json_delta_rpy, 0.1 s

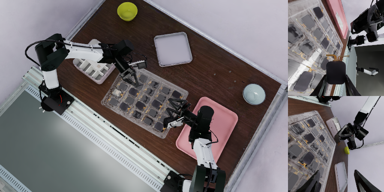R 262 -126 145, 7 96 -27, 41 22 89, 64. L 264 68 108, -22 -89 -41, -39 -30 87, 33. Camera -17 -179 1175, 23 16 -96, 58 -81 0

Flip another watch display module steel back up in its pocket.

{"right": {"position": {"x": 0.7, "y": 9.9, "z": 0.3}, "rotation": {"roll": 1.6, "pitch": -2.5, "yaw": 1.8}}, "left": {"position": {"x": -1.5, "y": -5.5, "z": 3.7}, "rotation": {"roll": -1.9, "pitch": 3.2, "yaw": 1.4}, "grip": 0.24}}
